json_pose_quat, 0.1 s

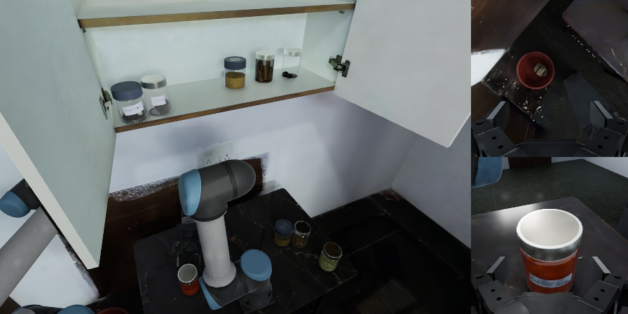R 159 -71 98, -86 23 -46, 26 97 0, 85. L 334 303 320, -1 0 -100, -66 -75 0, 85. Camera -432 -77 1099, 75 -26 -61, -32 -95 0
{"right": {"position": [0.159, -0.071, 0.098], "rotation": [0.516, -0.113, -0.846, -0.067], "gripper": 0.085}, "left": {"position": [0.334, 0.303, 0.320], "rotation": [0.000, 0.936, -0.353, -0.005], "gripper": 0.085}}

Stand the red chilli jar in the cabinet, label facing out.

{"right": {"position": [0.146, -0.067, 0.088], "rotation": [0.515, -0.111, -0.847, -0.066]}}
